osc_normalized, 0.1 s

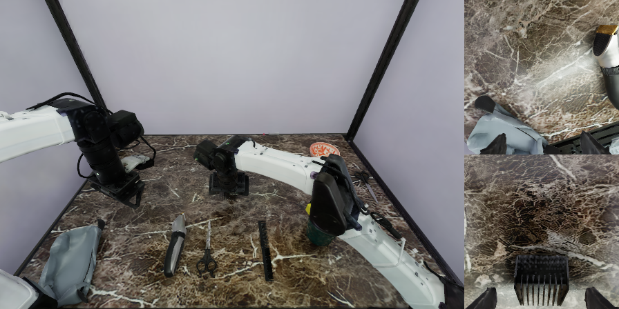R 366 12 29, 34 -3 -94, -5 -100 1, 75. L 240 281 151, -1 1 -100, -45 -89 0, 63. Camera -88 1 581, 76 0 -65, 0 -100 -1

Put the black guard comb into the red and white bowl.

[-0.001, 0.000, -0.012, -0.008, 0.000, 0.000, -0.66, 0.000, 0.000, 0.000, 0.000, 0.000, 0.000, -0.41]
